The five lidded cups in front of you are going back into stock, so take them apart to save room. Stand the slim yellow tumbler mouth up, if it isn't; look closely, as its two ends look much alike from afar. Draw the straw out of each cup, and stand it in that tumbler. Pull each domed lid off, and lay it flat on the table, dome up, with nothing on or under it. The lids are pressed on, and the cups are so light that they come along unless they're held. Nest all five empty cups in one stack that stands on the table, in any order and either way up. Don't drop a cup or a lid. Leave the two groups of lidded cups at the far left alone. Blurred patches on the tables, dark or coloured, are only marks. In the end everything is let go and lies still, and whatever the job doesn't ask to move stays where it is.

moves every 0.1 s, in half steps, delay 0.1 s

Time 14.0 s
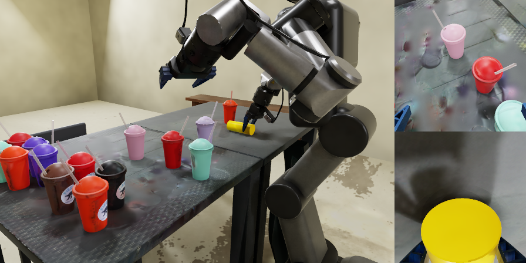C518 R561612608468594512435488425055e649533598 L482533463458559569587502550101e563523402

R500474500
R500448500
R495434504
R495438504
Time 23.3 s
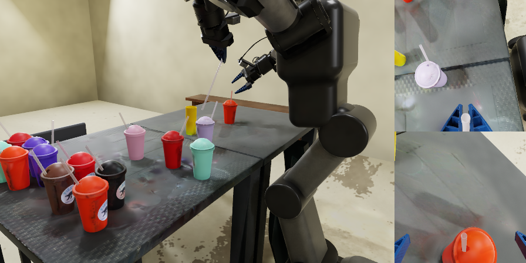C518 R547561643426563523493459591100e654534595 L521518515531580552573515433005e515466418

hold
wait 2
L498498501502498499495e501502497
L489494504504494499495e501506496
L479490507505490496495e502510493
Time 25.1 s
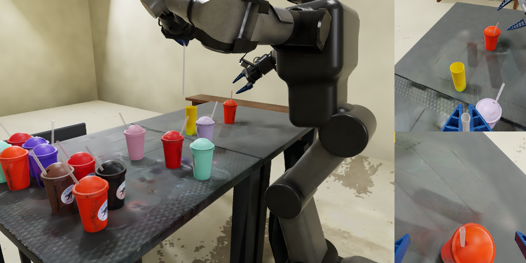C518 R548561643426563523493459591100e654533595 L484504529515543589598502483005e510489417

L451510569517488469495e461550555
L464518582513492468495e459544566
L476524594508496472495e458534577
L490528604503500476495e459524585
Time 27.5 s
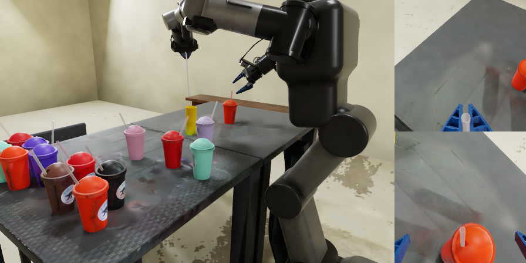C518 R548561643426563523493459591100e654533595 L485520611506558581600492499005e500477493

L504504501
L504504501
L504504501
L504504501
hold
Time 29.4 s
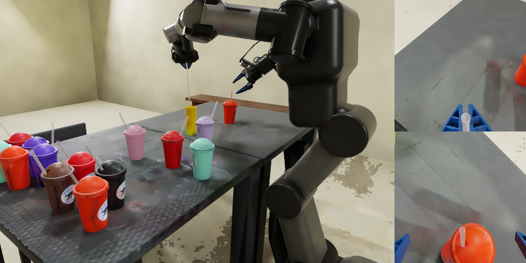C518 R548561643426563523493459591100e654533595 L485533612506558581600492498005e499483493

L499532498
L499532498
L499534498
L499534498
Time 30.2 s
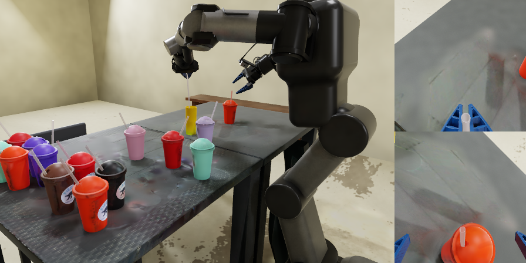C518 R548561643426563523493459591100e654533595 L486545611506558581600492498005e499490493

L499530498
L497530499
L498530501
L498530501
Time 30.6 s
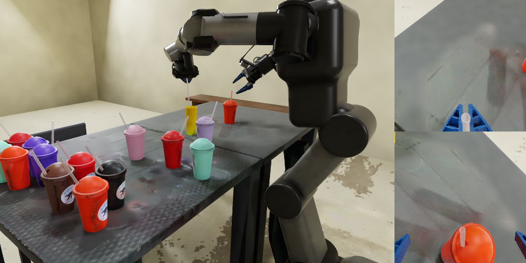C518 R548561643426563523493459591100e654533595 L486551611506558581600492498005e499493494

L498522501
L497524499
L497526499
L499530498
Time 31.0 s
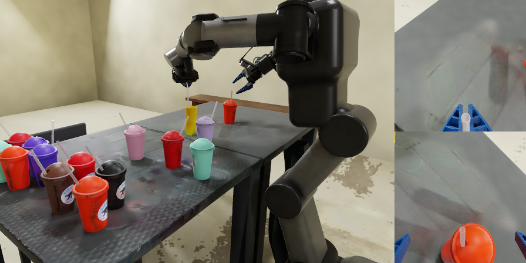C518 R548561643426563523493459591100e654533595 L486556611506558581600492498005e500497495

L498530501
L498530501
L497530499
L497530499
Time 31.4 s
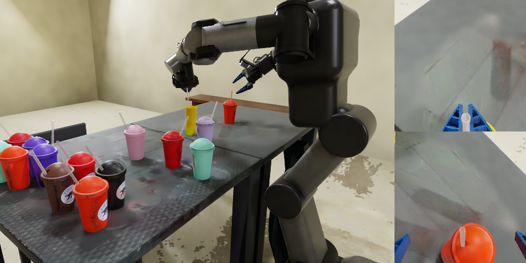C518 R548561643426563523493459591100e654533595 L486562611506558581600492498005e501501496

L498524501
L500510500499498498519
L500500500499500498519
L497500499500500500515
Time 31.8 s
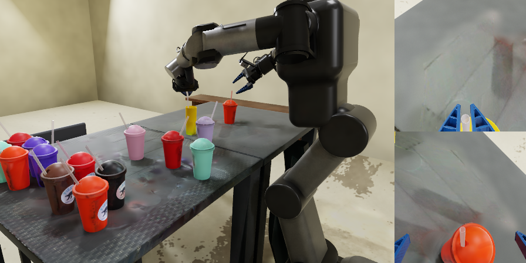C518 R548561643426563523493459591100e654533595 L486566611506559581600492498015e502504496

hold
hold
hold
hold
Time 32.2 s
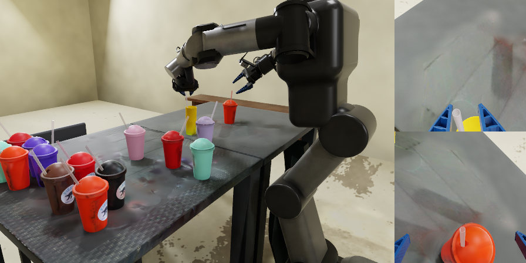C518 R548561643426563523493459591100e654533595 L486566611506558581600492498023e502503495

L498472482500500500505
L499446465500500500505
L494434462501500504507
L499442465501502504505
L499466479
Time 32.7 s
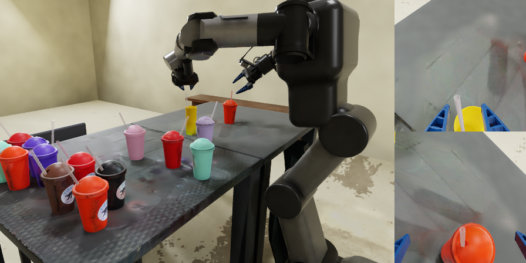C518 R548561643426563523493459591100e654533595 L486556605506558581600491499030e497496489

L498488494
hold
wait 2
L497500497e499498498
L491502484497502503500e496496489
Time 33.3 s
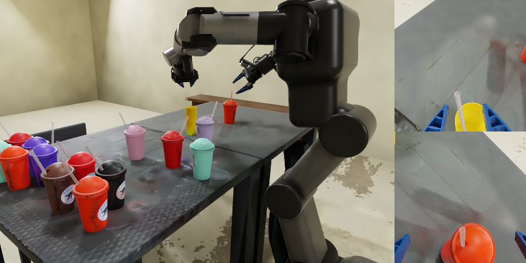C518 R548561643426563523493459591100e654533595 L485554603506558581600492498031e496493485

L482506464496504506500e491496473
L474508446496506508500e488494458
L467514427495508510500e486494446
L466516410494510513500e486492433
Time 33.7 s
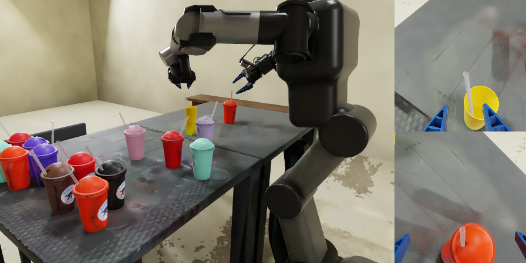C518 R548561643426563523493459591100e654533595 L481555595506560579600497494031e494491479

L468516397492512513500e487490424
L471514387492514513500e494486418
L475512380492516515500e498482412
L482512369492518515500e505480406
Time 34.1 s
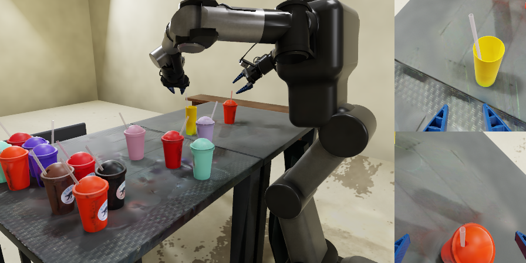C518 R548561643426563523493459591100e654533595 L475558574507565575598508483031e493489464

L491510364492520515500e512476403
L498506361492520515500e521472405
L508502365492522515500e528470406
L519500367492522515500e536466410
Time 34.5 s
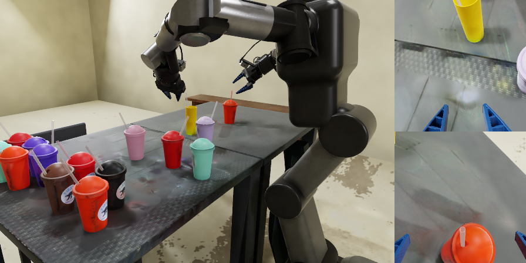C518 R548561643426563523493459591100e654533595 L474560546510570570592519467031e495483444

L526494375494522513500e542464417
L534492381496522512500e546462424
L537488391497520511500e549462431
L541488402497520509500e550462441
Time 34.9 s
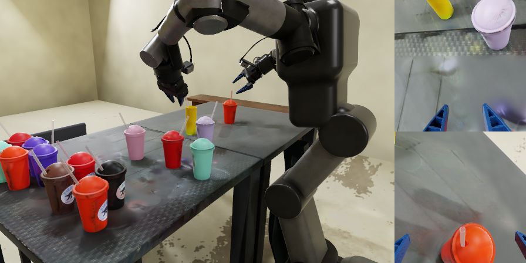C518 R548561643426563523493459591100e654533595 L479558521514574566583528451031e504476428

L541486415497518509500e547464453
L541486427496516508500e546466460
L539488441497514505500e540472468
L532490456499512504500e532476477
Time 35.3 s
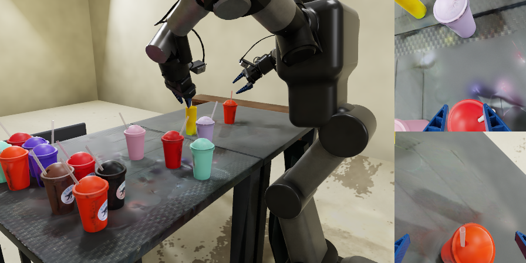C518 R548561643426563523493459591100e654533595 L487556504517576562573532440031e513469418

L525492467499508503500e526482483
L515494480e516488491
L506496494e507494496
hold
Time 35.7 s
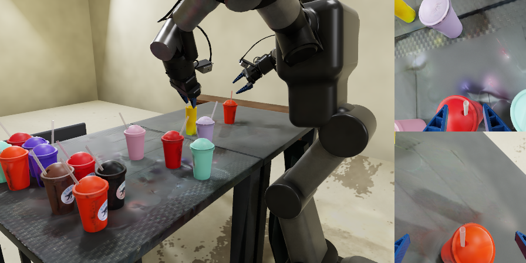C518 R548561643426563523493459591100e654533595 L491554498519577561570533436031e517466415

hold
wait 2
L499510503
L498522507501502502500
L497530509
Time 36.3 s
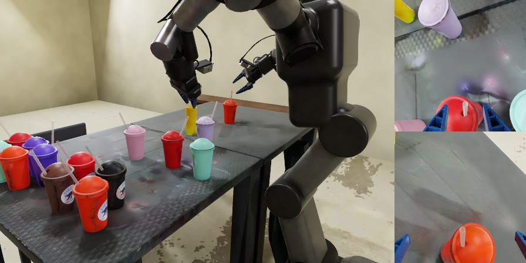C518 R548561643426563523493459591100e654533595 L491555499519577561569533436031e517466416

L494532508
L494530508
L494530508
L496522506
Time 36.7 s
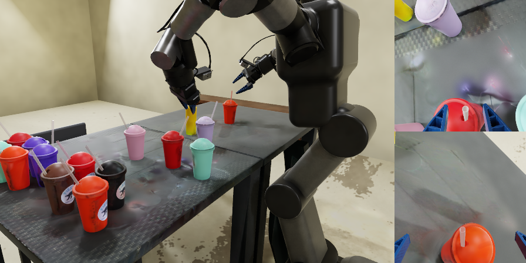C518 R548561643426563523493459591100e654533595 L491561501519577561569534436031e514469417

L496524506498500501500
L494528508
L496530508
L494530508498498501500
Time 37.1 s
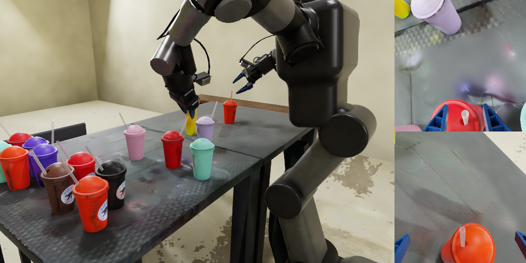C518 R548561643426563523493459591100e654533595 L490566502519577561569534436031e511472419

L494530508
L495530510
L496524506
L498512501499502503468
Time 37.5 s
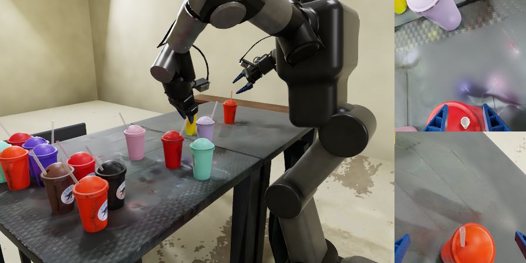C518 R548561643426563523493459591100e654533595 L489571504518578560569533436031e509475421

L497504499499500503468
L500502500500500500481
L500500500500500500495
L500500500500500500495
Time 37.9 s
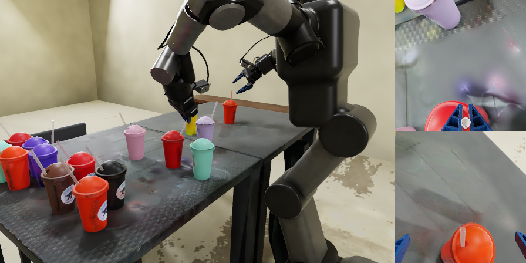C518 R548561643426563523493459591100e654533595 L489572504518578560569533436005e508475421

L498502501500500500495
L512470498
L527440498
L537412496
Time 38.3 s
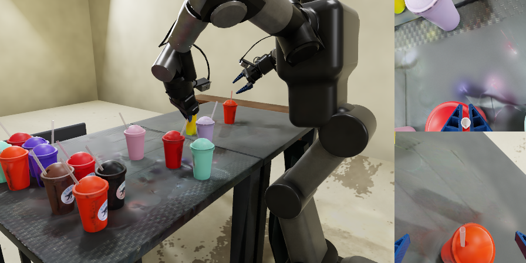C518 R548561643426563523493459591100e654533595 L491568503518578560570533436005e510473420

L541400497
L543394496
L543394496
L530392501
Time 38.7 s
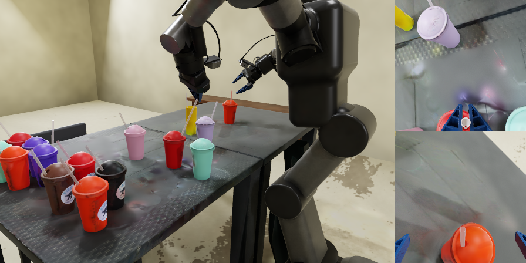C518 R548561643426563523493459591100e654533595 L499549502518578560570532436005e520464414

L516388505
L501404542
L491420575
L489430594
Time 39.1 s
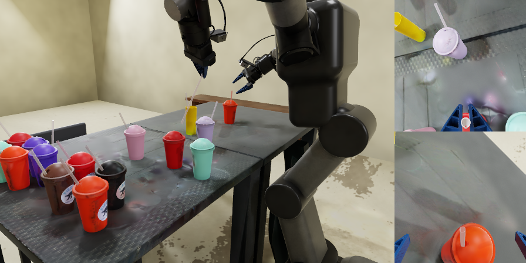C518 R548561643426563523493459591100e654533595 L502529507518578559570532437005e524461413

L488432597
L490434598
L490434598
L492442583
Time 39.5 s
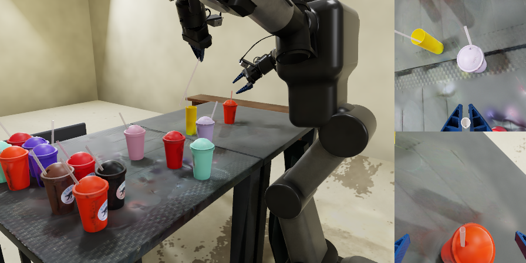C518 R548561643426563523493459591100e654533595 L500516526518579559570532436005e510466424

L495452567
L497474535
L500490513
hold
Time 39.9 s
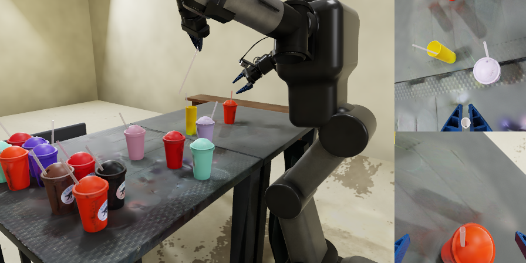C518 R548561643426563523493459591100e654533595 L499509536518578560569533436005e502468435

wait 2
L498498507e497502505
L489498523501494497495e489504518
L475498546502484493495e482510535
L464500569504478488495e475516552
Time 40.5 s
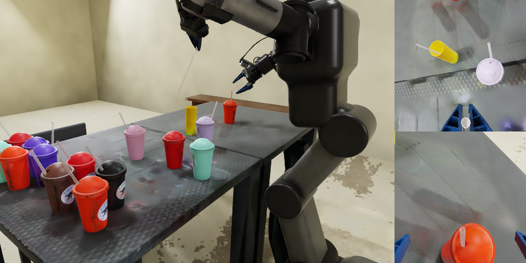C518 R548561643426563523493459591100e654533595 L497509539517578561572532439005e501469438

L460500589506474485495e472520568
L458506602505468484495e473522583
L461512616504464482495e477526596
L466518625503462478495e483528607
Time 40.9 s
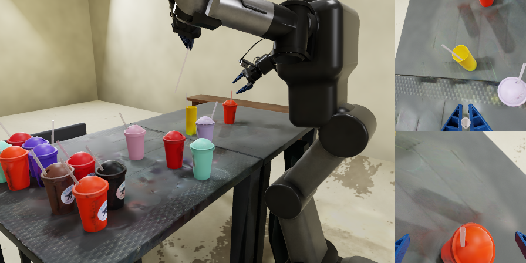C518 R548561643426563523493459591100e654533595 L488509558511574566587525457005e496473453

L474526631503462476495e494528614
L482534630503462478495e504528614
L494540626501462478495e514528613
L504544619499464479495e524526610
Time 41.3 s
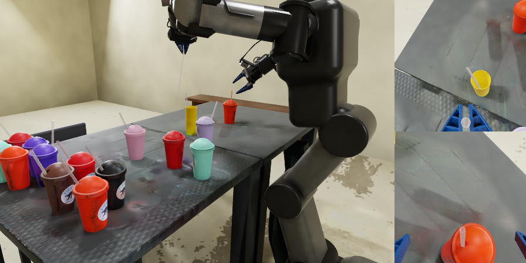C518 R548561643426563523493459591100e654533595 L482515585503572570598510485005e495478476

L513546608500466481495e531524601
L519546595499470485495e535522587
L524542578498474488495e536520577
L523534562499480490495e533516561
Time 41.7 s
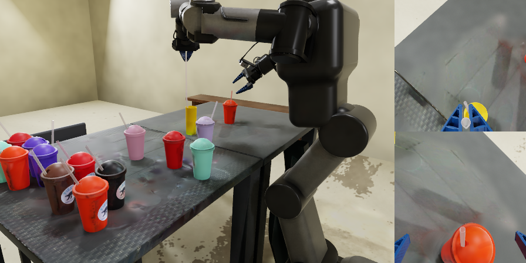C518 R548561643426563523493459591100e654533595 L485524606495572569599498510005e501483495

L519526544500486494495e527512542
L511516526501490497495e516506522
L504506511e505502509
hold
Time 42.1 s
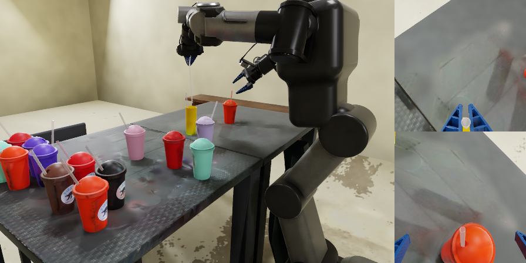C518 R548561643426563523493459591100e654533595 L488529614491573568598493519005e505485503

hold
hold
hold
L500512500
L500524500
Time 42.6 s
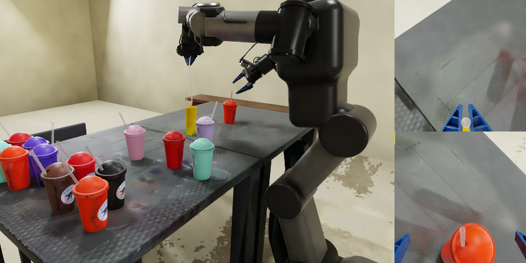C518 R548561643426563523493459591100e654533595 L487529614491572568598494519005e505486503

L501534497
L501534497
L502534499
L499534498
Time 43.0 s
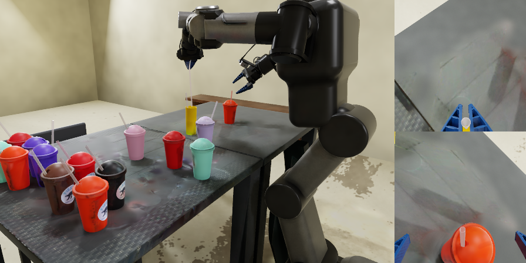C518 R548561643426563523493459591100e654533595 L487534614491572569598494519005e505488503

L501534497
L501534497
L502524499
L502524499
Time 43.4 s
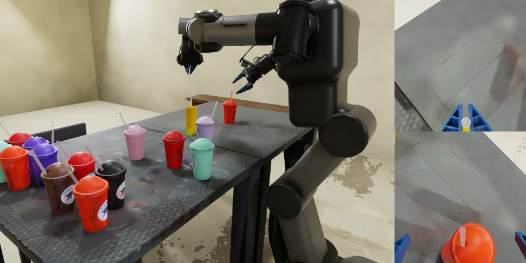C518 R548561643426563523493459591100e654533595 L487540614491572568598494519005e504491502

L500528500
L499536498
L501534497
L499534498
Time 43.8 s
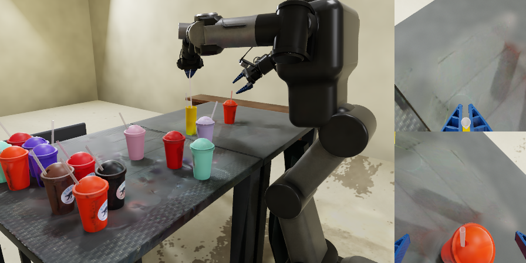C518 R548561643426563523493459591100e654533595 L488545614491572569598494519005e505494502

L499534498
L501534497
L499534498
L501524497
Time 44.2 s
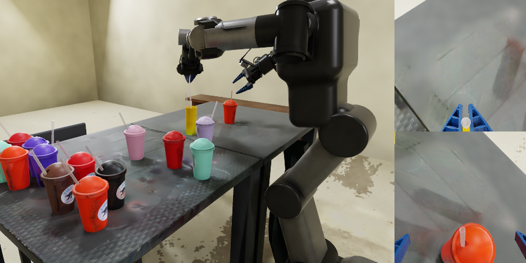C518 R548561643426563523493459591100e654533595 L488551614491572569598494519005e505497502

L499524498
L499528498
L499536498
L499536498
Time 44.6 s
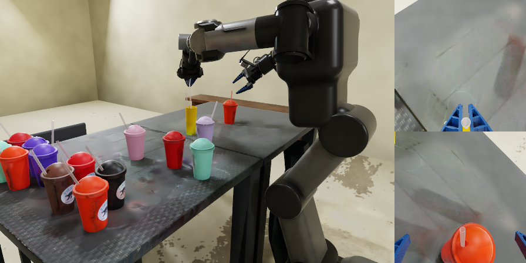C518 R548561643426563523493459591100e654533595 L488556614491572569598494519005e505499502

L499534498
L501534497
L499534498
L499534498
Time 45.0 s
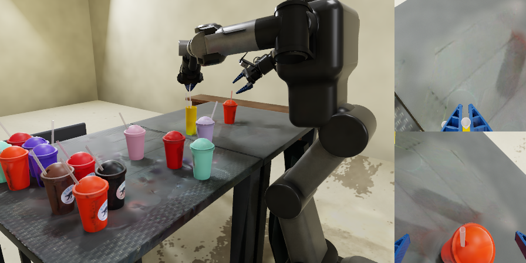C518 R548561643426563523493459591100e654533595 L488562614491572569598494519005e506502503

L499524498
L501512497499500498519
L499504498500500500519
L499502498499500498515
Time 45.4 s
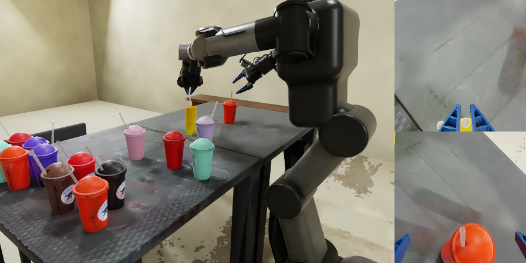C518 R548561643426563523493459591100e654533595 L488565614491572568598494519015e507504503

hold
hold
hold
hold
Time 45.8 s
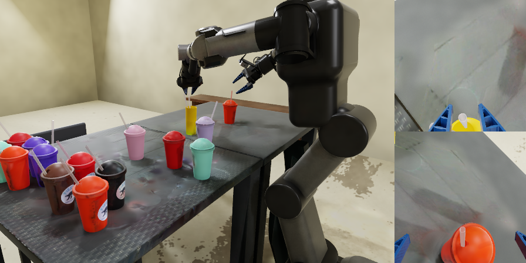C518 R548561643426563523493459591100e654533595 L487565614492573568598493519023e506504502

L504476482500500500505
L508452466500500500505
L501442460499500504507
L503444463499502503505
L499468479
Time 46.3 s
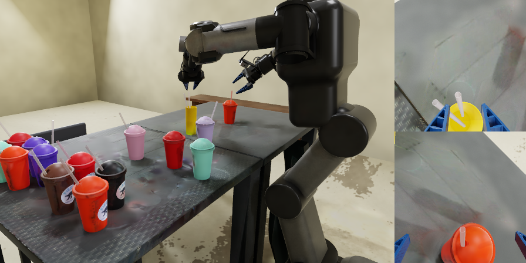C518 R548561643426563523493459591100e654533595 L489557608492573568598493520030e501500496

L496486493
hold
hold
hold
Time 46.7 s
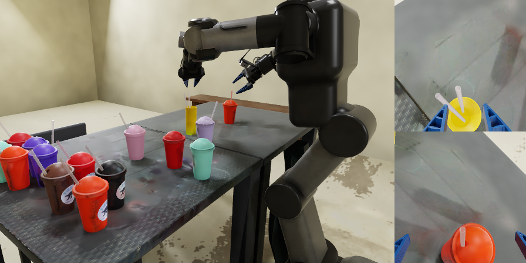C518 R548561643426563523493459591100e654533595 L489554606492573568598493519031e500498494

hold
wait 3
L481502487501494497500e494504487
L429508450501476491500e482510458
L362518396499454485500e471518419
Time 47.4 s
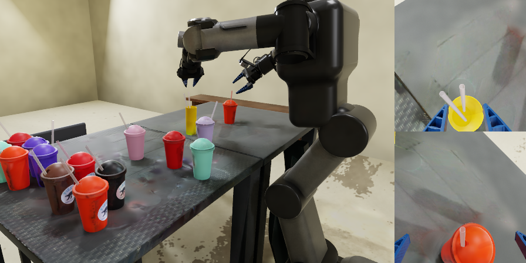C518 R548561643426563523493459591100e654533595 L486554604491573568597491523031e499499490

L314524338499438484500e468522384
L295524290499428484500e475518361
L298520253496422487500e487508353
L321508241494426494500e500496359
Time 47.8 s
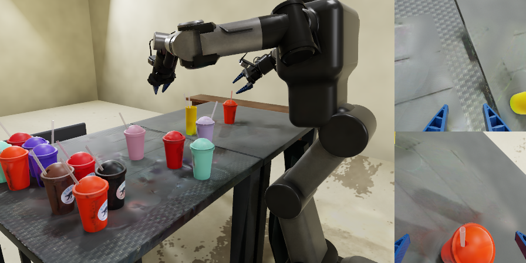C518 R548561643426563523493459591100e654533595 L449557569470575558575481563032e494501468

L359494258493436498500e512486376
L401486303494450502500e515482405
L445488379497470503500e512486441
L482498451498488501500e505496477
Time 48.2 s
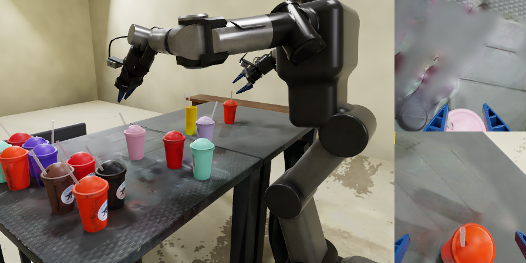C518 R548561643426563523493459591100e654533595 L422556526450578539543483589032e495499446

L499502490
hold
hold
hold
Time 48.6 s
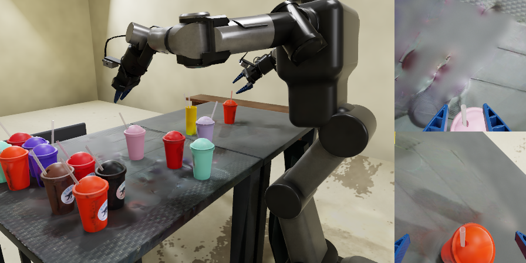C518 R548561643426563523493459591100e654533595 L421555522449578537540484590032e495499444

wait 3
L499512503
L499524504
L499532504
L501532504
L501532504
